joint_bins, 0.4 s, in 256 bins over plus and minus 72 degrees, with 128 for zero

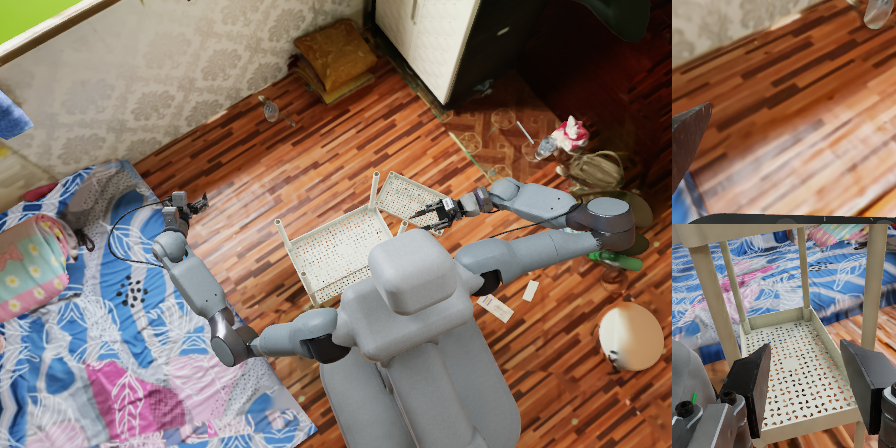R joints -23 -12 -55 117 64 36 -54, 231 -177 475, 13 97 -22, 99 -15 -4, 41. L joints 39 -45 -31 -70 -15 35 46, 661 456 378, 75 -30 -59, -37 -93 -1, 101. Camera -99 204 2017, 27 -10 -96, -39 -92 -2

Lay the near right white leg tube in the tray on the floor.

134 126 139 134 149 124 98 107 128 128 128 128 128 128 128 255
